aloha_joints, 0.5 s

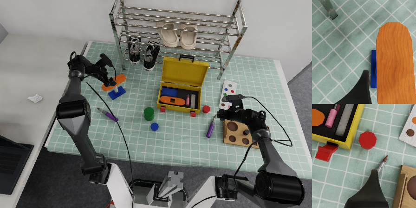R joints -1 76 -48 15 37 -25, 318 -276 147, 52 12 -85, 24 -97 1, 56. L joints 18 110 -93 -29 64 71, 449 337 152, 37 -34 -87, -70 -71 -2, 78. Camera -117 40 910, 50 3 -87, 11 -99 3
[0.318, 1.918, -1.620, -0.515, 1.119, 1.236, 0.78, -0.024, 1.320, -0.834, 0.259, 0.641, -0.435, 0.56]

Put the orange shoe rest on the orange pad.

[0.316, 1.928, -1.622, -0.530, 1.115, 1.247, 0.78, -0.024, 1.320, -0.834, 0.259, 0.641, -0.435, 0.57]
